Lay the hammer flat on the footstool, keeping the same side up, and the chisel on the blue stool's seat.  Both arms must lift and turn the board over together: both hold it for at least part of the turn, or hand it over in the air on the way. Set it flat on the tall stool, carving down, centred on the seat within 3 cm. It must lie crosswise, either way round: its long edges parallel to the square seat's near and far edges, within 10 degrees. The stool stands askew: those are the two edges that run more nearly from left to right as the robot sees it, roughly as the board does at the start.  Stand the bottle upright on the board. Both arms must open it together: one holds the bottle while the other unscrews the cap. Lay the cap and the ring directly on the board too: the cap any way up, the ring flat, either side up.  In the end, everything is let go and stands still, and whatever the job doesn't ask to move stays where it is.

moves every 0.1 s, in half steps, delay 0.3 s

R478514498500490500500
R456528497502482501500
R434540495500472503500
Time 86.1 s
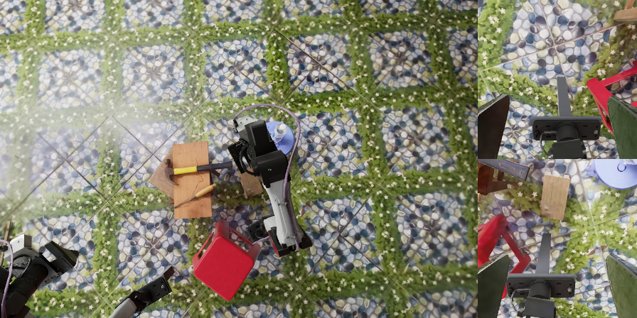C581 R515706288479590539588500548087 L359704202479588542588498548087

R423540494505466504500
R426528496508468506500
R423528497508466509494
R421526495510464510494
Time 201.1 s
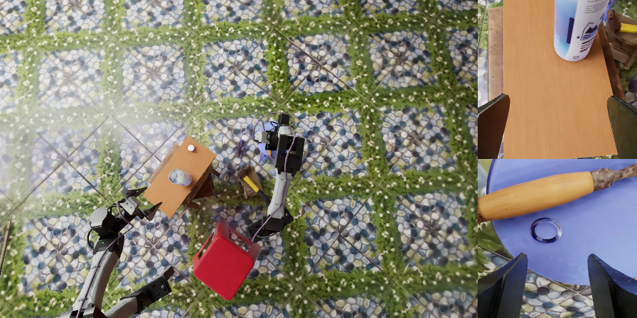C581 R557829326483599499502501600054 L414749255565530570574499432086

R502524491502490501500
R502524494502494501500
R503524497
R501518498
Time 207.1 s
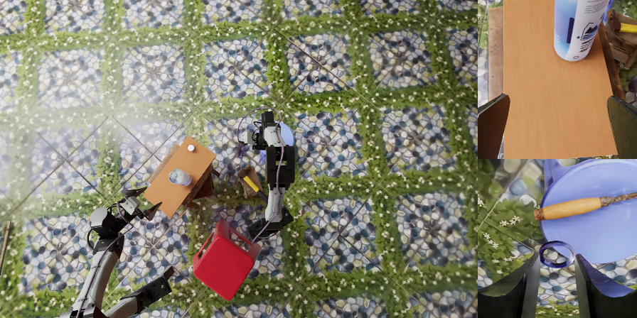C581 R537799318484599497502503600031 L414749255565530570574499432086

R410358468504520501500
R406364473506520502500
R406392473506520502500
R408418474506522502500
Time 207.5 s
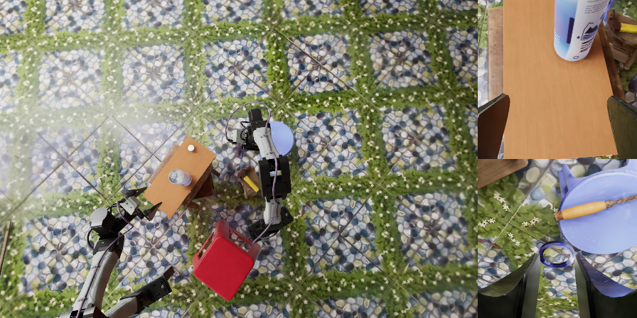C581 R524782313485599496509505599031 L414749255565530570574499432086

R413438473506522502500
R412446478509522502500
R409450485510520503500
R405454490512520504500
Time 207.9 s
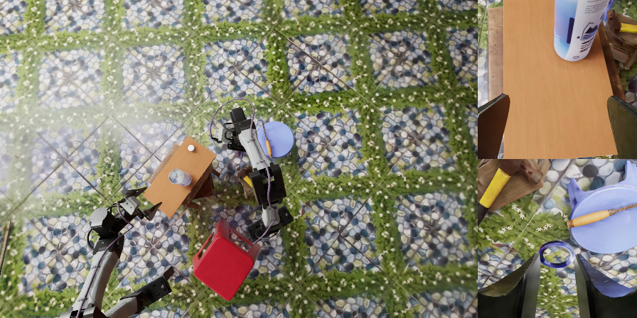C581 R507772309485599496516506599031 L414749255565530570574499432086

R431460496510516503500
R434470493507518503500
R428478490506518502500
R413482486506518502500
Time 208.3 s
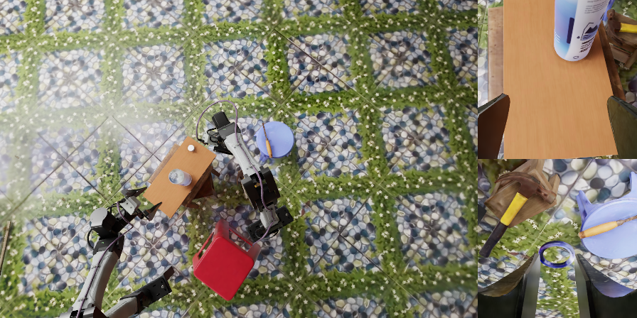C581 R493768306485599500521504598031 L414749255565530570574499432086

R426480489506514502500
R426478489505514504500
R425476491505516504500
R415478490507518503500
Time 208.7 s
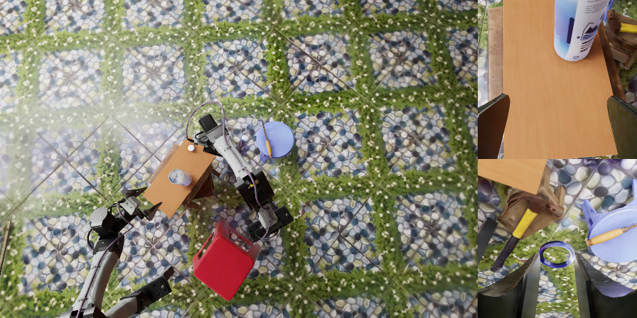C581 R484768304486599501527503596031 L414749255565530570574499432086

R430480487506514502500
R436484484505512504500
R446488490505512504500
R447488496505512504500
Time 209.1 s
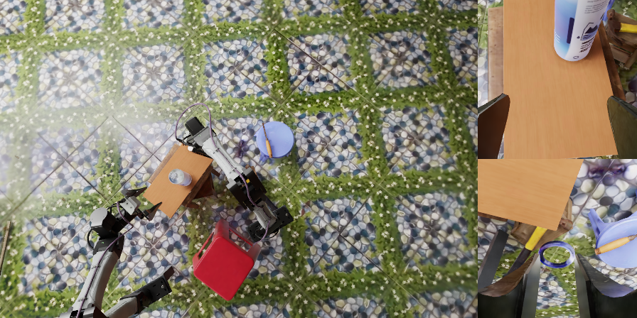C581 R471768302486599503532502595031 L414749255565530570574499432086

R454488496505510504500
R463492495505508504500
R473496496505506504500
R479498501506504505500
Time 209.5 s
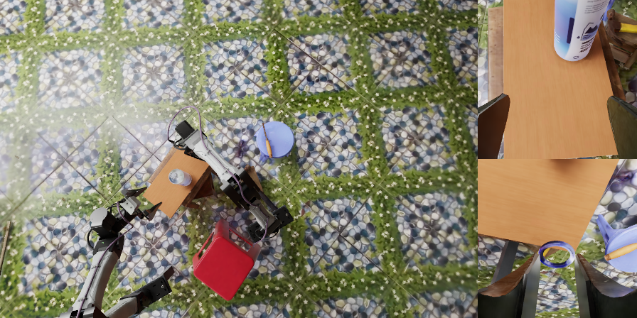C581 R464769301486599503536502593031 L414749255565530570574499432086

R479500504506502505500
R478496505508502506500
R478500505508500506500
R479504506509500508500
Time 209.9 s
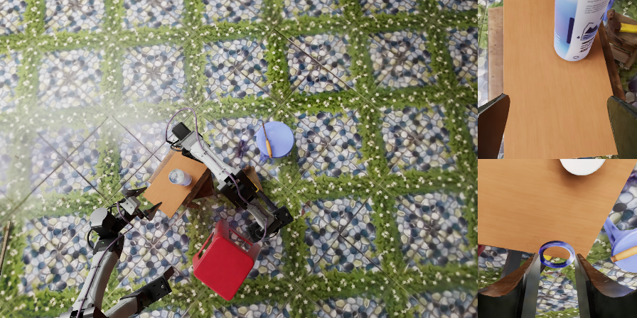C581 R463771299487599502538503592031 L414749255565530570574499432086

R481508505509500508500
R483506505508500506500
R482500503508500506500
R481494505508500506500
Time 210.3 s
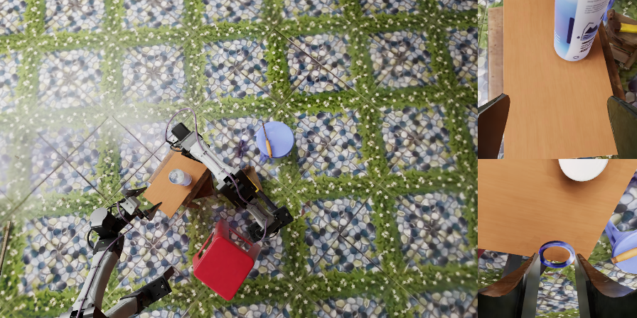C581 R463772299487599502539503592031 L414749255565530570574499432086

R481494505508500506500
R482494503508500506500
R483494505506500505500
R483494505506500505500
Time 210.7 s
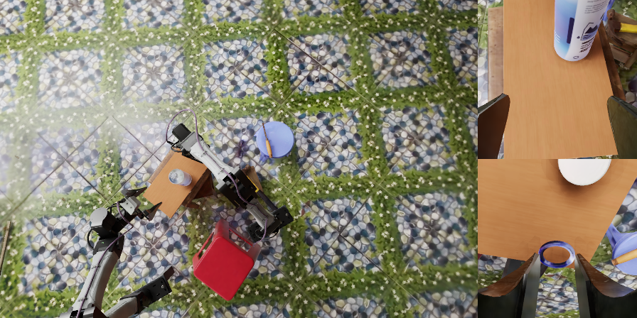C581 R463773300487599503539502592031 L414749255565530570574499432086

R485494503506500505500
R483490505508500506500
R483488505508500506500
R482488503508500506500
R482488503508500506500
R482488503508500506500
R482488503508500506500
R483490505508500506500
R486490504506500505500
R492490504505500504500
